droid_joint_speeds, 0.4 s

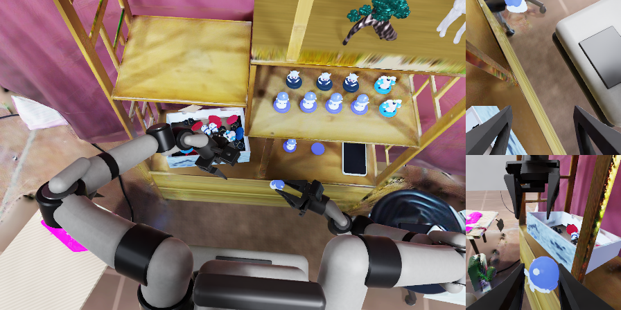R joints -40 67 -90 -101 36 -54 -13, 316 -90 160, 39 92 -3, 92 -39 6, 30. L joints -59 58 -74 -103 19 -10 -60, 361 64 157, -25 -60 -76, -88 47 -8, 56. Camera -28 40 1135, 41 1 -91, 6 -100 1

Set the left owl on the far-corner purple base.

[0.01, 0.10, -0.01, 0.04, 0.12, 0.10, 0.07, 0.73, -0.04, -0.17, 0.11, 0.33, -0.30, -0.15, -0.30, 0.37]
